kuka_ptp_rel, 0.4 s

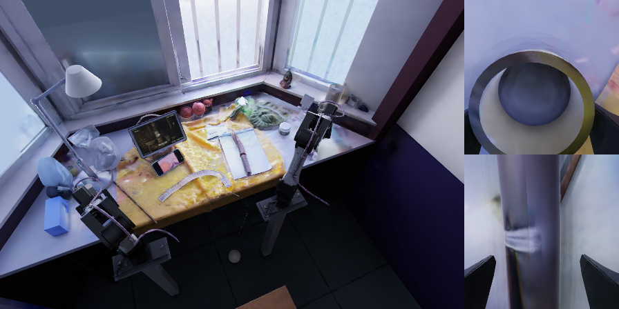R joints -55 108 71 -18 -11 -16, 271 -680 45, 47 -35 -81, -59 -81 1, 77. L joints 29 75 28 -6 6 6, 252 454 16, 57 20 -80, 36 -93 2, 86. Camera -423 92 1101, 56 -22 -80, -37 -93 0

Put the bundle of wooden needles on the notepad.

R: PTP_REL {A1 -0.08, A2 2.77, A3 0.56, A4 2.11, A5 -0.04, A6 -0.06}
R: GRIP(77.9)
L: PTP_REL {A1 1.99, A2 -14.11, A3 5.62, A4 -20.89, A5 1.14, A6 1.56}
L: GRIP(86.9)
